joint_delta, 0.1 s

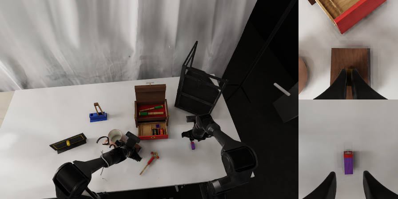R joints 12 89 -50 1 55 10, 255 -251 80, 0 0 -100, -1 -100 0, 36. L joints -46 87 -32 32 12 -33, 241 100 58, 41 -24 -88, -64 -77 -9, 9. Camera -121 25 1057, 56 -4 -82, -9 -100 -1

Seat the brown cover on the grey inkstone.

R500500500500500500501 L504503505497490499491
